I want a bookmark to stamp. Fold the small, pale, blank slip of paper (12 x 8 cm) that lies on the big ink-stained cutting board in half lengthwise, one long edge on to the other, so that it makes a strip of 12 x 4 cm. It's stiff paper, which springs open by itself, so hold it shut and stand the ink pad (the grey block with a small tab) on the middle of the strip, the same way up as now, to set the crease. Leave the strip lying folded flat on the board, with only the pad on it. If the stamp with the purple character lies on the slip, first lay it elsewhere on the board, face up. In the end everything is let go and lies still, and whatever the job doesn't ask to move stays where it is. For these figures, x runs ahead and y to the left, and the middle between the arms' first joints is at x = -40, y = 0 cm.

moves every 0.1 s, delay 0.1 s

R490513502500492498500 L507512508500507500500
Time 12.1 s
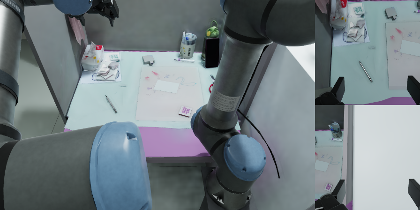C546 R621515427500588547600501498087 L452588425501588548600500498087

R480525504500484496500 L514524515501514499500
R465543507499473493489 L524542526501524499490
R458550508499468491489 L528549531501528499490
R453558509499464490482 L531556535501531499483
R454558509499463491491 L531555534501531498492
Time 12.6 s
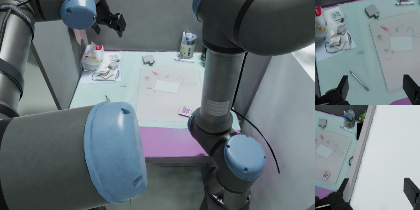C546 R611529430493589545596494526077 L459600433514587547596499474078

R454558509499463491486 L531556534501531498487
R454558509499464491492 L532555534501531499493
R454558508500464490486 L532556534501531499487
R455557508499464491492 L532555533501532499492
R455557508499463491486 L531556533501532498487
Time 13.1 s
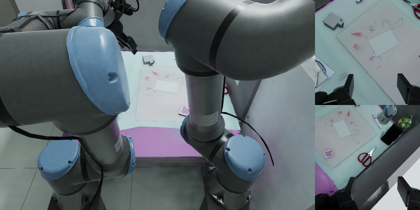C546 R591555434482591537566483573062 L473625448536586536573498432064

R454558509499464491492 L531555534501532498493
R454558509500464490486 L531555534501531498488
R454558508499464490492 L531555534501531499493
R455558508499463491486 L531554533502531499487
R456558508499463491492 L531555533502531498493
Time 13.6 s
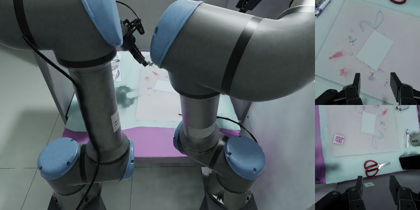C546 R569584439479595522507479597040 L489653464552584513527498404045

R458558509499464491486 L531555533501531498486
R459557509499464490492 L531556534501532498493
R462555509499464491486 L526547528501527499490
R463554508499463491492 L521540523501522499500
R466552508499464491486 L512522512500512500500
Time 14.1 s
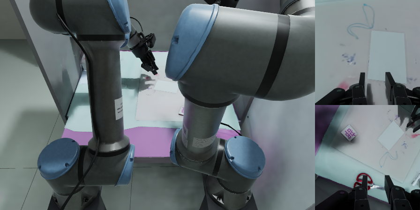C546 R550610443484598509450484585023 L502676479555583489481500402030

R468551507499464491492 L506510505500506500500
R469554508499470492489
R469558508499476494495
R469563510499484496494
R470565510499487497500
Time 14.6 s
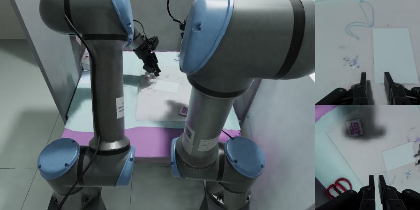C546 R536635447493600502415493553008 L504680481554583485473500404028

R474569511499489497500
R477571510500488497500
R481572511500488497495
R481572510500487497495
R485562509499489497494
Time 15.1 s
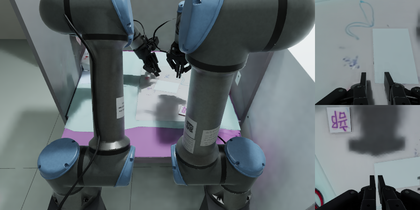C546 R525666453497600501407497536004 L504680481554583485473500404028

R488552507499491498500
R494528504500496499500
R497513501
hold
hold
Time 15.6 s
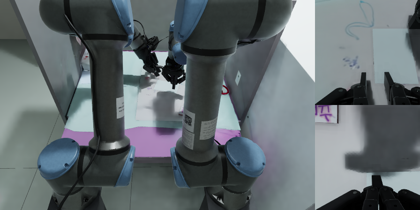C546 R522682455500600500404500527000 L504680480554583485473500404028

hold
R499506499 L500507499
R499513498500499500500 L500514498500499500500
R498519497 L501519496
R498519497 L501520496
R498515497 L501515497
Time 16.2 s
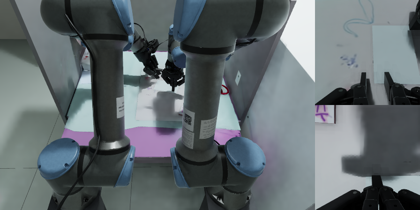C546 R521685455500600500404500526000 L504684480554583486474500404028

R499510498499499500500 L500511498
R500505499 L500506499
R500503499 L500504499
L500502500
hold
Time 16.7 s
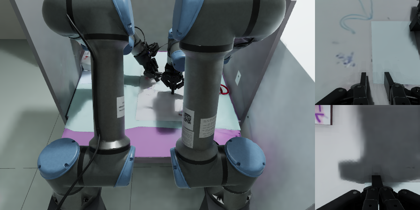C546 R521689454500600500403500526000 L504688479554583485474500404028

hold
R500502500
R500503500
R500502500
hold
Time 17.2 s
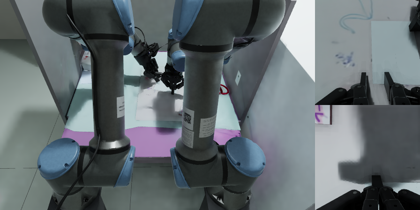C546 R521690454500600500403500525000 L504688479554583485474500404028

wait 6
R500500499
L500500500500499500471
L500501499500499500472
R500500499 L500501499500499500472
R500500499 L500500500500500500486
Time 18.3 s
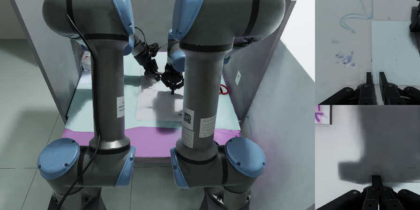C546 R521690454500600500403500525000 L504688479554583486475500403011

R500500499 L500499500500500500491
R500500499 L500499500500500500491
R500500499 L499492499500500500491
R500499499 L499485498
R500499499 L498479493
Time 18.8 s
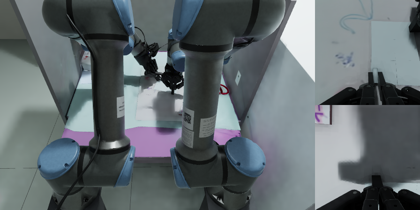C546 R521690454500600500403500525000 L504687479554583485474500403008

R500499499 L497478491
R500499500 L496480485
L495483483
L495490480
L494495480
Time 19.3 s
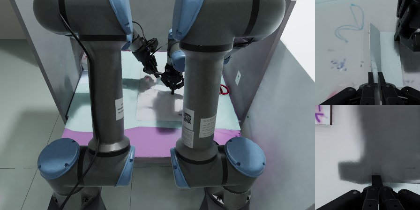C546 R521690454500600499403500525000 L503678473554583486474500403008

L495502480
L495505482
L497504490
L498502496
hold
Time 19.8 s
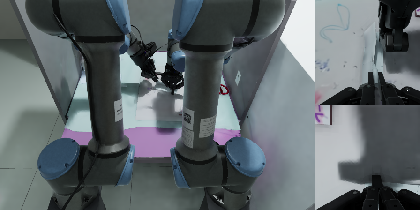C546 R521690454500600499403500525000 L501679466554583485474500403008

hold
hold
R504484495501499500500 L498503496
R508470490 L497506492
R507464513503494500517 L497509490
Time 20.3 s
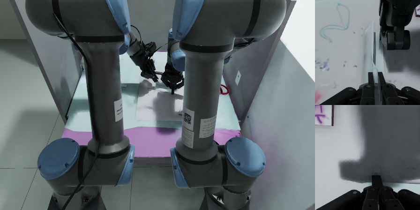C546 R521687453500600500403500525000 L501680465554583485474500403008

R502470540504490500517 L498510492
R495483567505486500532 L498512494
R493492571505486500519 L498513494
R491499575505486500530 L499515496
R490499574505487500518 L500515497
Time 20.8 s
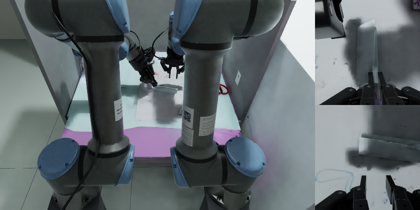C546 R521678474499600506400499508031 L500684462554583486474500403008

R482499572505487500529 L500511499
R475499569504487500517 L500505499
R462499563504488500524
R454499558503490500512
R447500553503491500520
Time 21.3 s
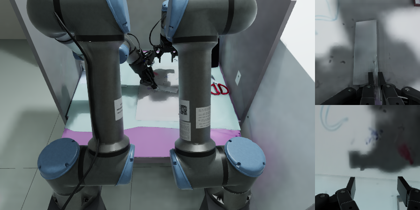C546 R514677503498599513401499490062 L500687461554583486474500403008

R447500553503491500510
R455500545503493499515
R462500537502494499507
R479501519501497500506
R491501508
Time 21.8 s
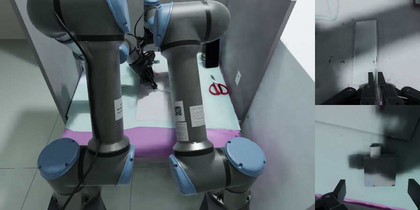C546 R491677526497599517403501477087 L500687461554583486474500403008

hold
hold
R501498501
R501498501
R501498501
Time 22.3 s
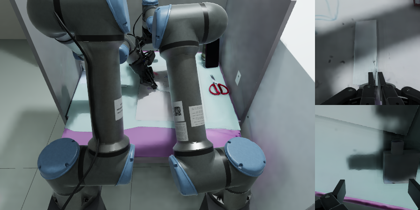C546 R490677527496598517403500476087 L500687461554583486474500403008

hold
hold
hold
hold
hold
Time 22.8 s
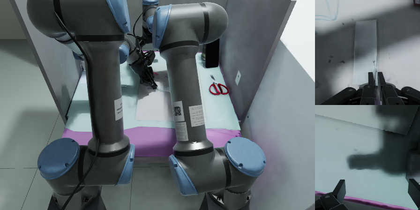C546 R490677527496598517403500476087 L500687461554583486474500403008

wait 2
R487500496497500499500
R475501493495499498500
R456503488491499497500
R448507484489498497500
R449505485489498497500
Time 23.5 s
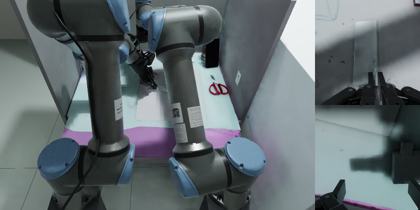C546 R483676526497599512403500475087 L500687461554583486474500403008

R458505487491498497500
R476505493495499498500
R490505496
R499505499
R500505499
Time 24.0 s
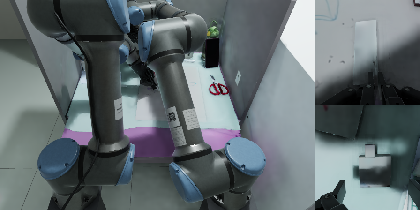C546 R467677522500600501404500473087 L500687461554583486474500403008

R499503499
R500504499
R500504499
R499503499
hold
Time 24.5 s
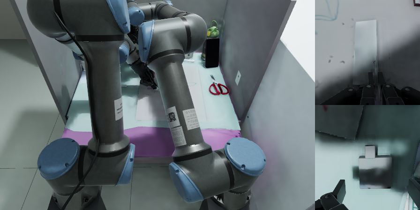C546 R467677522500600500404501473087 L500687461554583486474500403008

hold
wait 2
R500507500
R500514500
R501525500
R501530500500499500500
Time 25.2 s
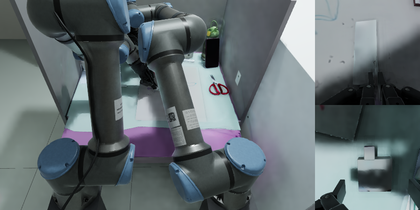C546 R467681521501600500404501473087 L500687461554583486474500403008

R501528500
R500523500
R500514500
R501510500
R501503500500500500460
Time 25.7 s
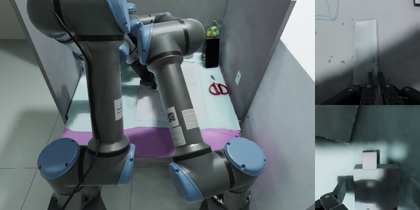C546 R467691521501600500404501473087 L500687461554583486474500403008

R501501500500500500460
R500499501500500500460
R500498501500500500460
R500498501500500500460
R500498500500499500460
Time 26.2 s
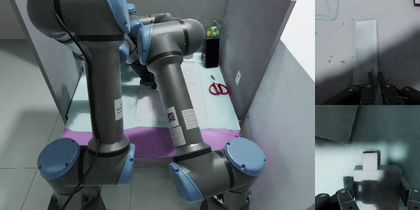C546 R467691521501600500404501473061 L500687461554583486474500403008

R500498501500499500460
hold
hold
hold
hold
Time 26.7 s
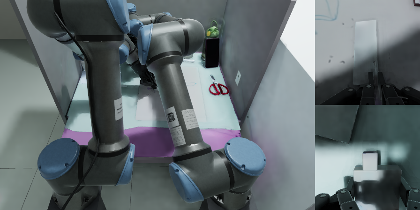C546 R467691521501600500404501472061 L500687461554583486474500403008

R501485500
R502470499500498500490
R518462487500488500490
R534465477501480501490
R551478465500473500490
R554486463500473500490
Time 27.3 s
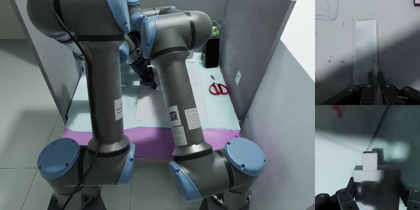C546 R472682517501600500408501460061 L500687461554583486474500403008

R557491460500472500490
R557491460501472501490
R555492458501471501490
R553493456501471500490
R543498448500475500490
